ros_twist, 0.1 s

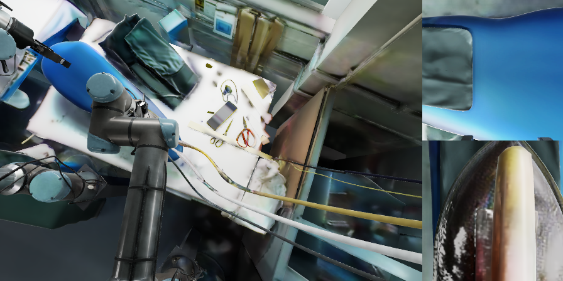R 407 192 251, 0 10 -99, 100 1 0, 31. L 401 532 343, 18 -30 -94, -3 95 -31, 50. Camera 385 -192 984, 18 15 -97, 62 -79 0

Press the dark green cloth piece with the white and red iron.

right_twist: {linear: {x: 0.000, y: 0.001, z: -0.023}, angular: {x: -0.09, y: 0.01, z: 0.00}}
right_gripper: {position: 0.000}
left_twist: {linear: {x: 0.000, y: 0.000, z: 0.000}, angular: {x: 0.00, y: 0.00, z: 0.00}}
left_gripper: {position: 0.050}
